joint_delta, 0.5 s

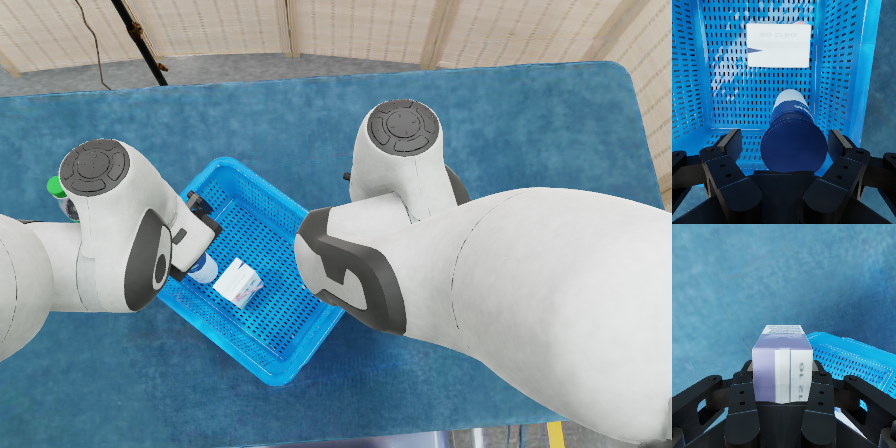R joints 21 24 -3 -132 5 156 77, 498 -91 193, 0 2 -100, -95 32 1, 37. L joints -7 26 1 -138 -2 165 80, 485 209 158, 1 0 -100, -79 61 -1, 76. Camera 263 -25 974, 29 -1 -96, -3 -100 0

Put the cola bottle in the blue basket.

R705455477460496492887464 L520398577550479339358493
